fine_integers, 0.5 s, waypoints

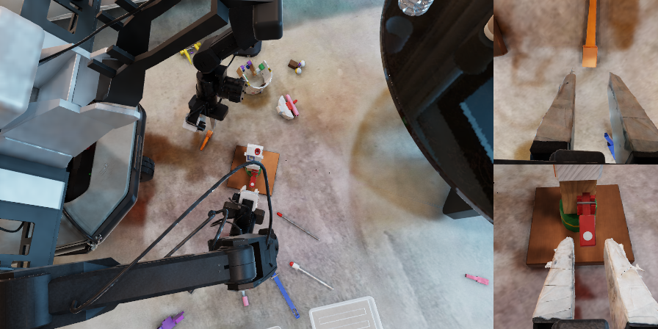R 306 -70 83, 20 91 -37, 97 -23 -2, 22. L 180 150 68, -6 -21 -98, -92 40 -3, 29. Camera 298 -308 987, 0 33 -94, 100 0 0
30596,-6975,8340,-16855,-13208,-11206,2225,17951,15036,6765,16188,-24863,2104,2915

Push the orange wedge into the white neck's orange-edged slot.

30587,-6957,8334,-16858,-13203,-11200,2114,17659,14242,1946,16127,-25025,2208,2974
